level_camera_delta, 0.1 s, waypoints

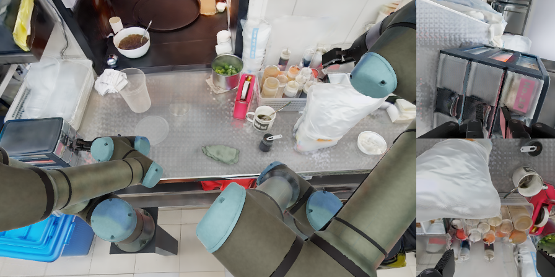R 372 501 523, -1 87 50, -100 0 -2, 88. L -543 810 426, -95 27 15, -30 -94 -18, 22. Camera 920, -2 87 49, 100 2 0

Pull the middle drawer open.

R500500500500500500501 L501503506494506506501
